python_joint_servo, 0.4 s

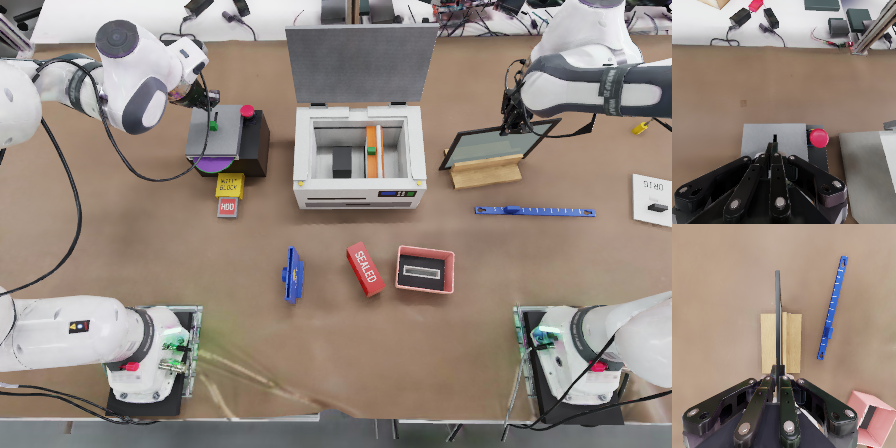R joints 23 2 -6 -131 -1 133 99, 487 -376 185, -3 0 -100, -99 -14 3, 6. L joints 6 4 -19 -137 13 161 -24, 568 387 195, 36 -2 -93, -2 -100 1, 1. Camera -14 35 938, 32 2 -95, 0 -100 -2
right.servo_j([0.396, 0.030, -0.098, -2.284, -0.012, 2.313, 1.732])
right.gripper.move(0.006)
left.servo_j([0.104, 0.063, -0.334, -2.388, 0.221, 2.808, -0.427])
left.gripper.move(0.001)

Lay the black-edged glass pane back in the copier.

right.servo_j([0.396, -0.003, -0.093, -2.255, -0.024, 2.247, 1.745])
right.gripper.move(0.000)
left.gripper.move(0.000)
